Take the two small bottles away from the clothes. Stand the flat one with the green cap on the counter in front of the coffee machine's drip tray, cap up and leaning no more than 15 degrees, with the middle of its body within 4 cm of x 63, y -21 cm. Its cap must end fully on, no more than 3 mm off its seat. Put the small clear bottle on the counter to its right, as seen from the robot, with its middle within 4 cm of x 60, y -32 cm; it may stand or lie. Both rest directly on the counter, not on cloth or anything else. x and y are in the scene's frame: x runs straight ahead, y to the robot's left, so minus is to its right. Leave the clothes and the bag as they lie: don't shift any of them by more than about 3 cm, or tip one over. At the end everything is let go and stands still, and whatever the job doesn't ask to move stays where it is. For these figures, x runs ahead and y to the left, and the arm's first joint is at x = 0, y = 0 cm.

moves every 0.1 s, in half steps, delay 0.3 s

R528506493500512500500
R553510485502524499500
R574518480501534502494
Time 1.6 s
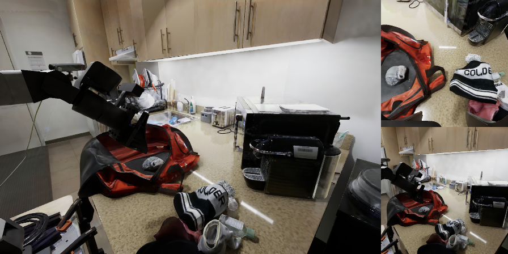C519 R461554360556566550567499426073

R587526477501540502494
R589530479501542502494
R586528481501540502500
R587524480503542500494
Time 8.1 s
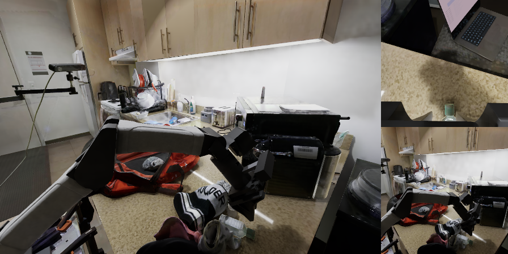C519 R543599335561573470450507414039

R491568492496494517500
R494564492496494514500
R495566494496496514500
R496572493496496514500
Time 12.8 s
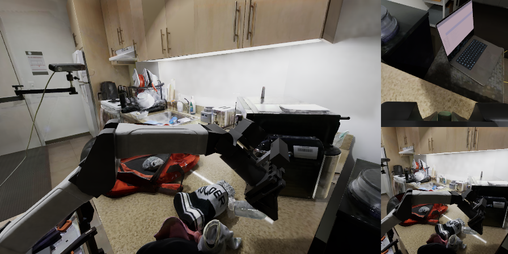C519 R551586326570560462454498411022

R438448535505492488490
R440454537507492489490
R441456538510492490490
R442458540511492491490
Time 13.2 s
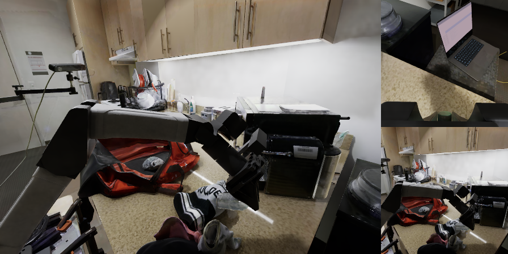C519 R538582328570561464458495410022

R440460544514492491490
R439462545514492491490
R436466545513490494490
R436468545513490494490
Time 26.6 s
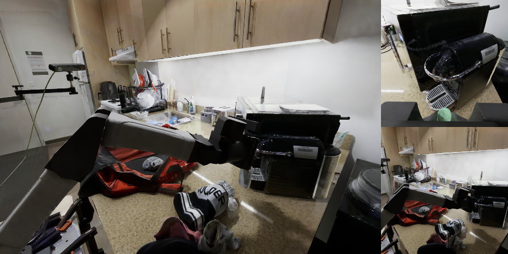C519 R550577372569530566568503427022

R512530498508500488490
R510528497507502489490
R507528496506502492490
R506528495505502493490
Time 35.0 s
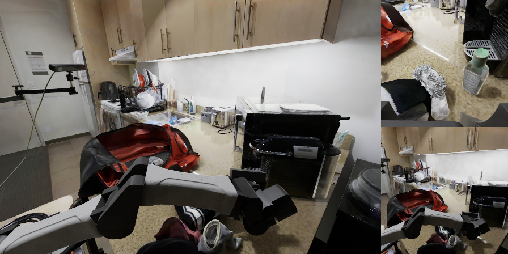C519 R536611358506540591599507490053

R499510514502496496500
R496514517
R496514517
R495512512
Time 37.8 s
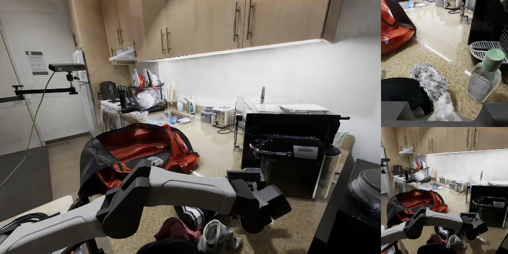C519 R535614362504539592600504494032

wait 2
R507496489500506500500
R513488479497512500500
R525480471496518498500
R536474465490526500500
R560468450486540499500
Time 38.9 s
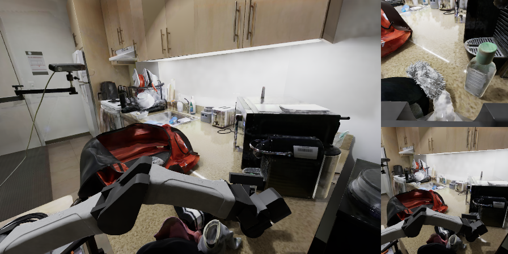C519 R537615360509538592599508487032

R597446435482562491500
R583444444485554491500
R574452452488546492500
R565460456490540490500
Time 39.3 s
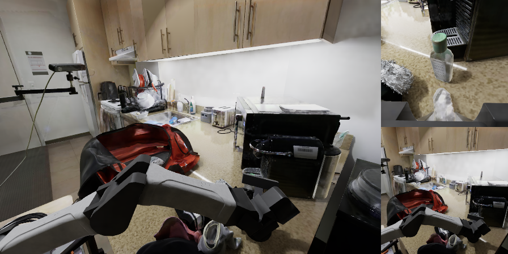C519 R548615351531546583592508462032

R558466463491534489500
R547480469494530492500
R538482474494524492500
R535486479496520493500
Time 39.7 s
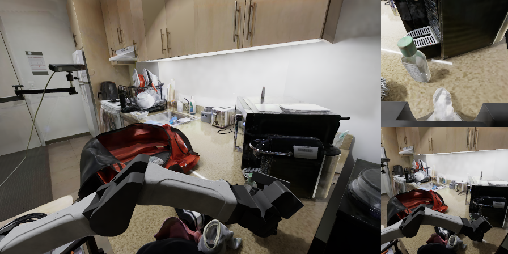C519 R555614347545551574584505446032

R532490482496518493500
R530496483496516493500
R528502484496516493500
R524504485498514494500
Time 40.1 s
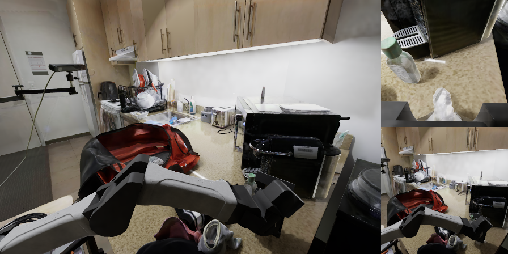C519 R557614344550553568579504439032

R521500488498512494500
R517498489499510496500
R514500491497508497500
R511500491497508497500
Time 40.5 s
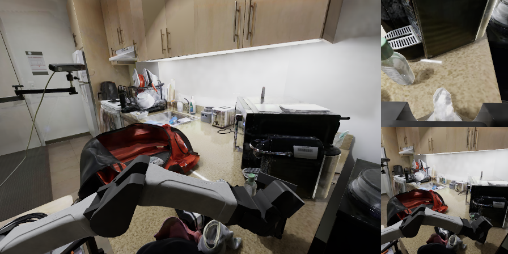C519 R559614343553553566577503436032

R511500491497508497500
R511500491497506497500
R507498496
R506496498
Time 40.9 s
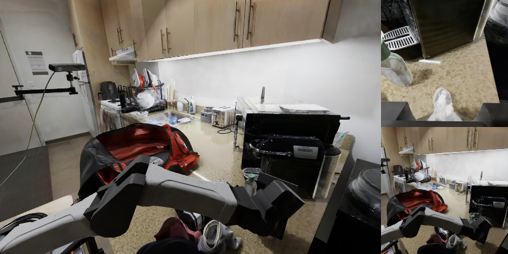C519 R560614343555553565575502434032

R504496499
R503496500
R501496502
R501496502
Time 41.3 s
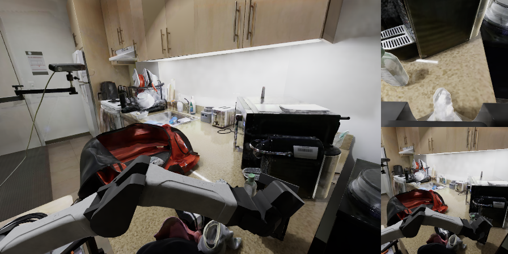C519 R561615342557553563574501433032

R501496502
R501496502
R501496502
R501496502
R501496502
R501496502
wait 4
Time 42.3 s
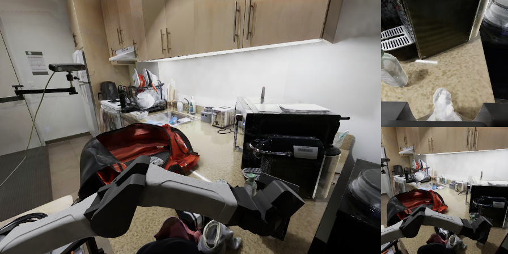C519 R561614342557552563574500433032

R497498500501500502517
R497496500500500500517
R498494501500500500530
R497494500500500500515
R495478497500500500510
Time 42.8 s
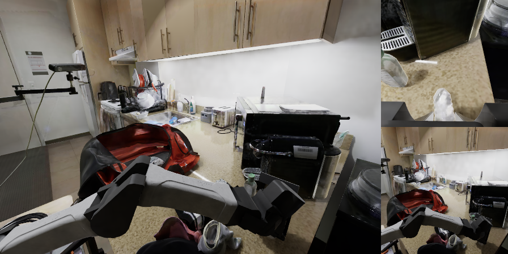C519 R561614342557552563574500433043

R492464494
R484446490
R474428485
R454414479
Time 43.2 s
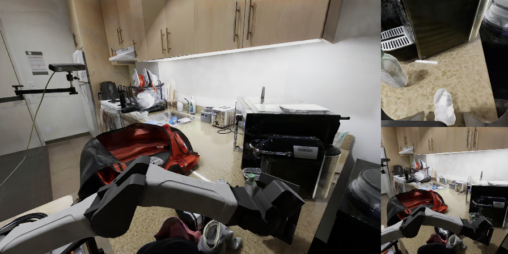C519 R561614342557552563574500433066

R441400473
R435396471502498493500
R440396472501498489500
R463418481501496486500
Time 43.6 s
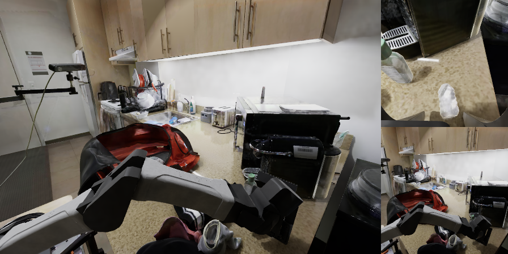C519 R558613341556554563574502432065

R483442488501496489500
R495462497501496489500
R492476499501496494500
R492476499499498496500
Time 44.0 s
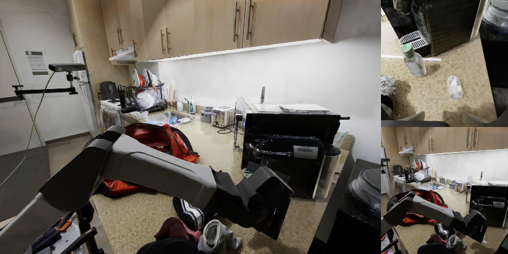C519 R548601337556554562573503432065

R493474498
R493474498
R496474498
R499480498
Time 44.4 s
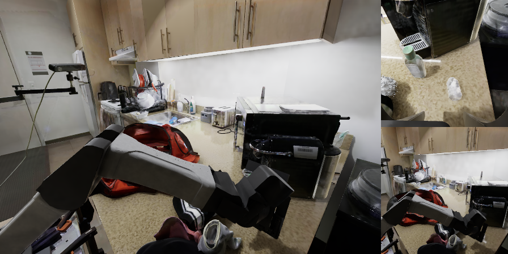C519 R548601337556554563573503432065

R500492500
hold
R499510498
R499510498
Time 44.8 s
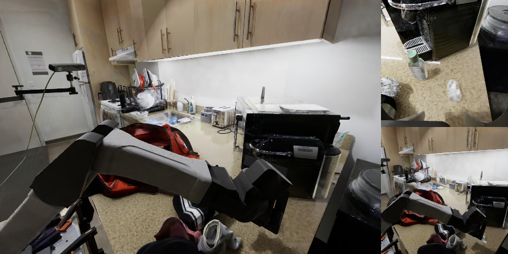C519 R548597337557552563574501433065

R499510498
R499510498
R499510498
R499508498
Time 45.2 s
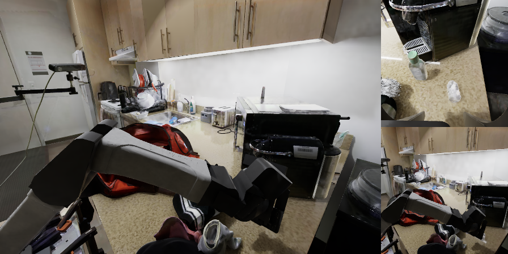C519 R548596336557552563574500433065

R500508500
R500508500
R500508500
R500508500
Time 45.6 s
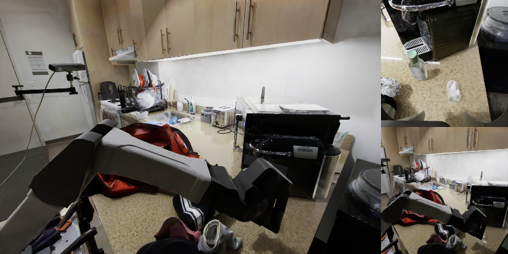C519 R548596336557552563574500433065

R500508500
R500508500
R500508500
R500508500
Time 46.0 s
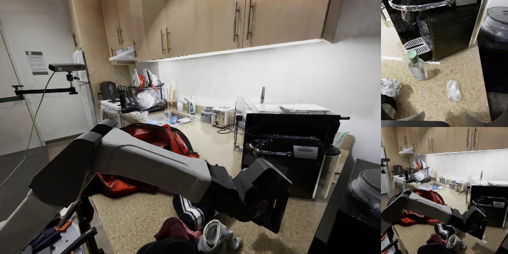C519 R548596336557552563574500433065

R500506500
R500506500
R500508500
R500506500
done
